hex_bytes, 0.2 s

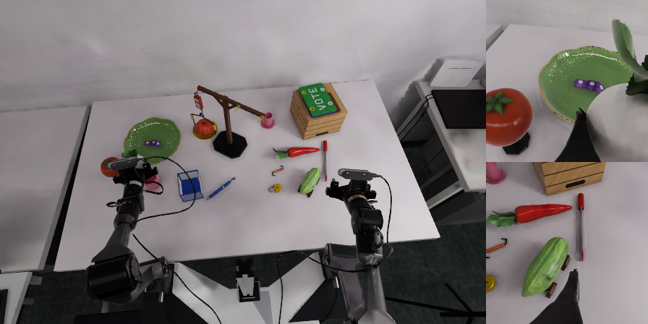R 311 824 377, 9 65 75, 99 -1 -10, 68. L -398 853 478, -23 42 88, 97 1 25, 53. Camera 1034, -2 87 49, 100 3 0

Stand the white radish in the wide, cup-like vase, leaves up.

8008008008008008004FF80080080080580A7FFDEC
